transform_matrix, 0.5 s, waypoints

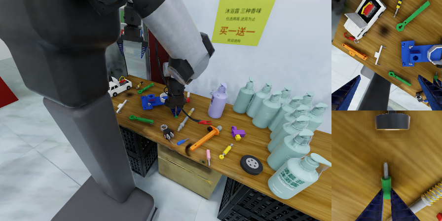R 323 -217 15, 0 0 -100, 64 -76 0, 14. L 395 104 293, -11 10 -99, 53 -84 -14, 103. Camera -279 -440 585, 69 33 -64, 44 -90 1
right matrix: 0.765 0.644 -0.002 0.323 0.644 -0.765 -0.004 -0.217 -0.004 0.002 -1.000 0.015; gripper: 0.014
left matrix: 0.842 0.528 -0.109 0.395 0.538 -0.837 0.101 0.104 -0.038 -0.144 -0.989 0.293; gripper: 0.103

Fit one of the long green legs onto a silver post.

right matrix: 0.764 0.645 0.001 0.324 0.645 -0.764 -0.003 -0.217 -0.002 0.003 -1.000 0.015; gripper: 0.032
left matrix: 0.843 0.528 -0.109 0.395 0.537 -0.837 0.101 0.104 -0.038 -0.144 -0.989 0.293
